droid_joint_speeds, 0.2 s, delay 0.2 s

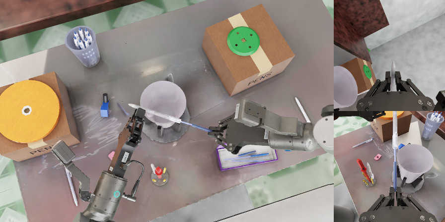R joints 11 75 -68 -120 38 0 2, 262 -107 234, 42 71 -56, 86 -51 0, 4. L joints 7 45 56 -102 -95 -30 -29, 339 38 305, 77 -63 12, -35 -27 90, 9. Camera 117 51 1045, 27 -9 -96, -32 -95 0

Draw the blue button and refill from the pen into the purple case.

[-0.02, 0.13, -0.05, 0.08, -0.36, 0.13, 0.03, 1.00, 0.03, 0.15, 0.01, 0.23, 0.33, -0.14, -0.32, 1.00]
